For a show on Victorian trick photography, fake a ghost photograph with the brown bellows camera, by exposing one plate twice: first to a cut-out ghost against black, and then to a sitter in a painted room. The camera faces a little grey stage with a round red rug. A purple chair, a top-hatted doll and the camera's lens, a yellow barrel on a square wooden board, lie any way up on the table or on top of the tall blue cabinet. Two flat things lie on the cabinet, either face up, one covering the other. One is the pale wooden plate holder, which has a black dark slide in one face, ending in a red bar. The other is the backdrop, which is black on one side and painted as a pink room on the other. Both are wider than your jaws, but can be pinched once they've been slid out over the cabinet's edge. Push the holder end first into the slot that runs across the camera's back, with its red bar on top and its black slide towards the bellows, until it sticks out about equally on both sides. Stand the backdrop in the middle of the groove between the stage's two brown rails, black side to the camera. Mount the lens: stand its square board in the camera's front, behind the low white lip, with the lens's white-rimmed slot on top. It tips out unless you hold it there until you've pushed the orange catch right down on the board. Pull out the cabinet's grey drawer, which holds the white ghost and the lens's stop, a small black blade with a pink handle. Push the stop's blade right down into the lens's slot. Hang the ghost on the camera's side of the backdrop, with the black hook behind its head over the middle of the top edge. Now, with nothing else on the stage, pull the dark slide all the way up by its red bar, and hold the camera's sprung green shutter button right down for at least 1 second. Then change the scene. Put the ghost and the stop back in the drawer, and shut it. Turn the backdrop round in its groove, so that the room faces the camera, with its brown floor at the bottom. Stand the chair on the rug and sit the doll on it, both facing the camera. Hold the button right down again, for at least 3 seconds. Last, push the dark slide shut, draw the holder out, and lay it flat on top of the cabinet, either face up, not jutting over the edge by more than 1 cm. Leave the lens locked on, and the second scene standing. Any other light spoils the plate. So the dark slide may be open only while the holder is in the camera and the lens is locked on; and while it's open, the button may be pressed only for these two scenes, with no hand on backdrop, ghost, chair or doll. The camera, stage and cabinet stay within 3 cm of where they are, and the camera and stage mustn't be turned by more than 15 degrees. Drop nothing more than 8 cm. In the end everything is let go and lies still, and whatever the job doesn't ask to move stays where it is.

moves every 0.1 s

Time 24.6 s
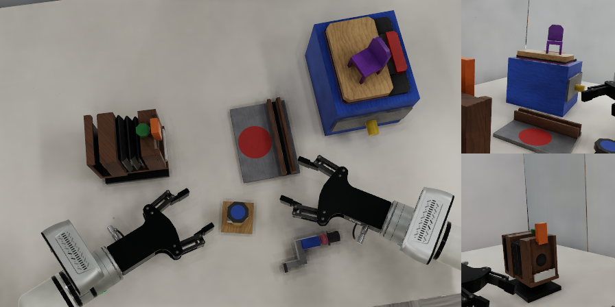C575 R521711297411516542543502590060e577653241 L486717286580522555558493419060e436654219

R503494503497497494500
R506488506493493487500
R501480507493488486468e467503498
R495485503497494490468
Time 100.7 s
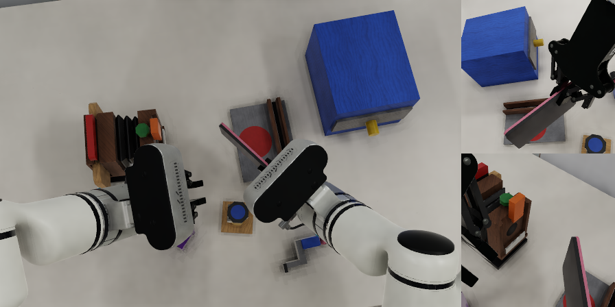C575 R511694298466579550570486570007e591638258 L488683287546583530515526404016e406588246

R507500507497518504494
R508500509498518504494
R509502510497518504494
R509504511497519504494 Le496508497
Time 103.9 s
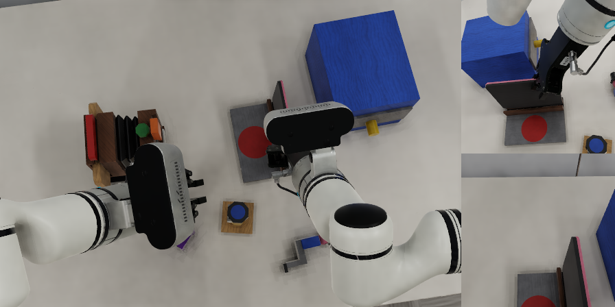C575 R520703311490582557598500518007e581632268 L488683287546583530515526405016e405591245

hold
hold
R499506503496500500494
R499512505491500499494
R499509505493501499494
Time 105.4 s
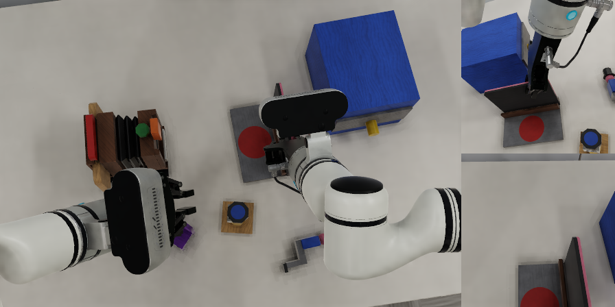C575 R520704310491587549598500518016e580630270 L484686283552579532509532406016e400592238

R503491496 L478510487504503496500e481507470
R502491496 L479509487504503496500e487501475
R502488494 L476509484506504494500
R502486493 L467515480506503495500
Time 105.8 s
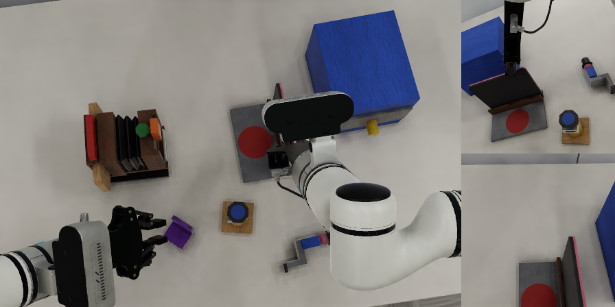C575 R520700308491587549598500518016e580628271 L474691275559573534506538408016e394592229

R502491496 L481502496507502497500e496495490
R495491493497503500500 L483506487507506497500
R488487487494506499500 L476510483507506495500
R482485482493506499500e469501504 L469516476508508496500
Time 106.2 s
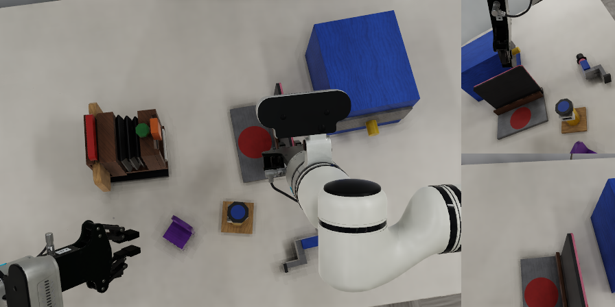C575 R518695304494589545599500512016e575627272 L465694271566566537501548412016e392594222

R487492486496503500500e479504500 L482510484505505497500
R487501485495503500500 L484509483504505496500
R484504482493505500500 L480509482507506494500
R479504479492505500500 L472515477507506495500e498529476
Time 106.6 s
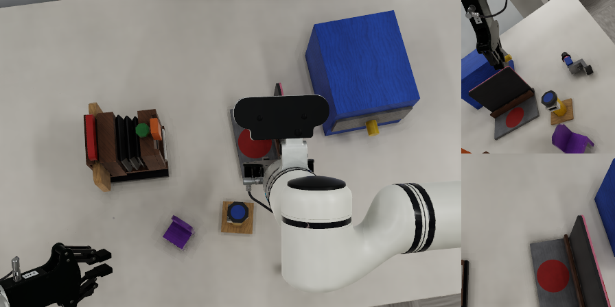C575 R512694298497593538600501505016e566628272 L456698265572558538497556417016e390600216

R486503485495502500500 L486508483504504496500e499522480
R485508483495503500500 L497504490
R485513480494505500500 L502500497
R482513478494504500500
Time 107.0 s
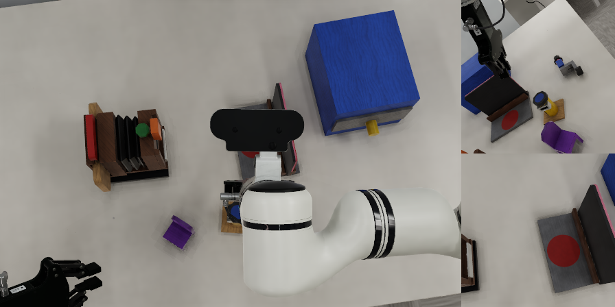C575 R506698291499595531600501499016e558629270 L453700262574556537497558419016e390605211

R489507487497502500500
R492506489498501500537e493495502
R494508490498502500537e494494503
R494507491499502500525
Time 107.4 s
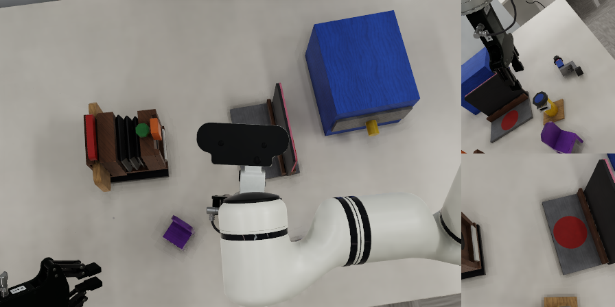C575 R503701286500596527600501496049e554629270 L453700262574556537497558419016e390605211

R496506492499502500507 Le500503495
R496505492 Le500503495
R497504495e496493504
R497504496500501500500e495490505
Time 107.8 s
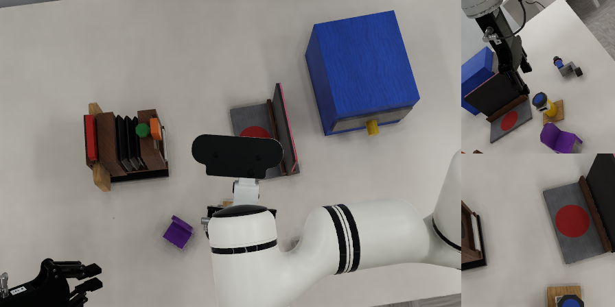C575 R502703283500597526600501494053e552628270 L453700261574556537497558419016e390605210

R497502498
R498503497499501499500
R498504495
R498502497
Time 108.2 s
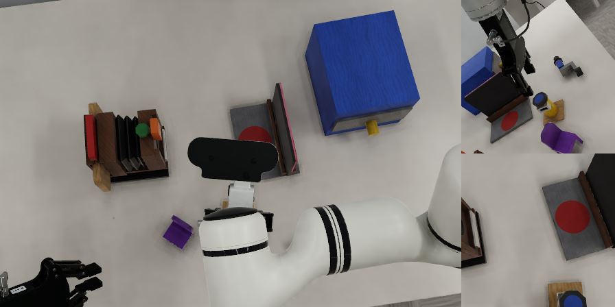C575 R501704282502597525600500493053e551627270 L453699261574556537497558419016e390605210

Re500494504
Re500494504
R501499502
hold
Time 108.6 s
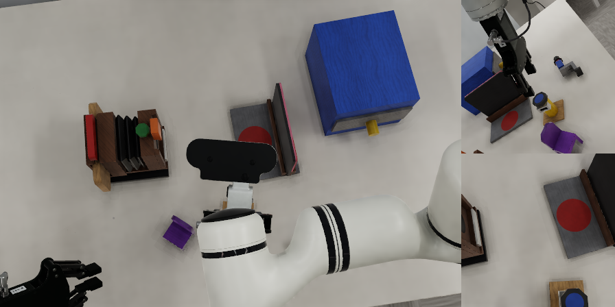C575 R501704282502597525600500493053e551626271 L453699261574556537497558419016e390605210

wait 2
R500515504
R501529508501500501500
R501525505
R500520503
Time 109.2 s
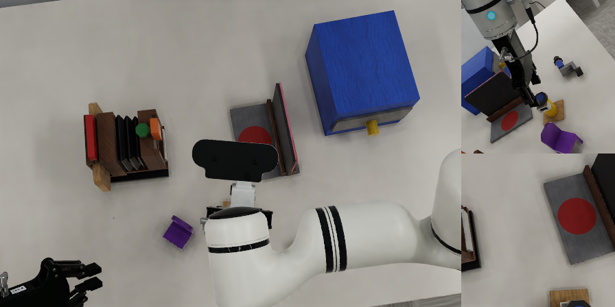C575 R501712285501597526600501493053e552629269 L453699261574556537497558419016e390605210

R499521504
R500515502e497497501
R499508501e497493504
R499505503
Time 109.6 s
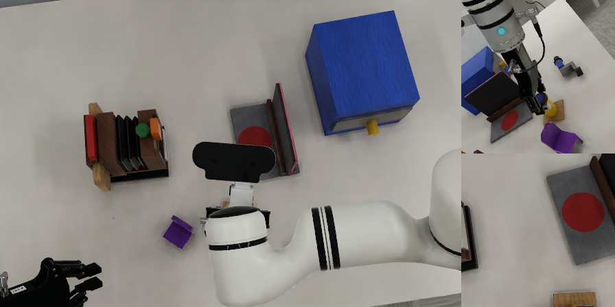C575 R501718286501597526600501493053e552629269 L453699261574556537497558419016e390605210

R501504502501500500462
R500502500500500500462
R499501499500500500474
R499501499500500500485
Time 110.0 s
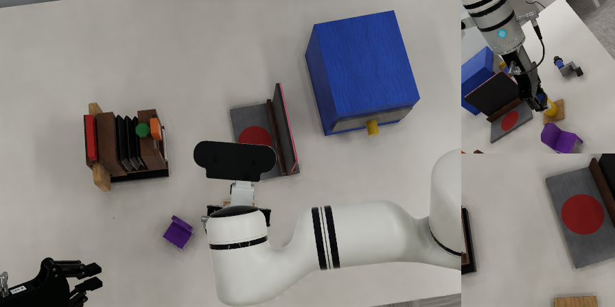C575 R501718286501596527600501493032e552628270 L453699261574556537497558419016e390605210

R499501499500500500485
R500501499500500500485
R500493499
R500485499
R499479501
R500479501e499484509
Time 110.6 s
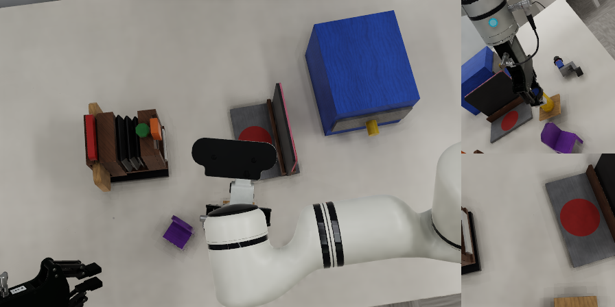C575 R501712285501596526600501493032e552626271 L453699261574556537497558419016e390605210

R500488501e499488507
R501496502
hold
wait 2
R513496497500492500490
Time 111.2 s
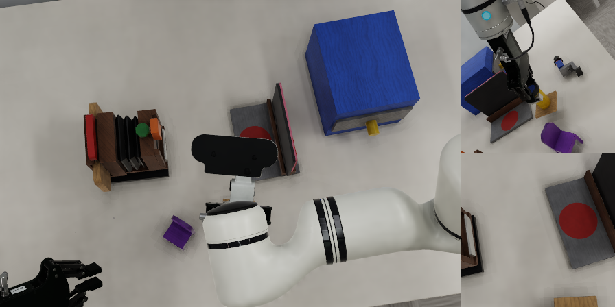C575 R501710285500596527600501496032e553624273 L453699261574556537497558419016e390605210

R525492495500485500490
R533492496500483500490
R534493497500483500490
R533494497500483500490
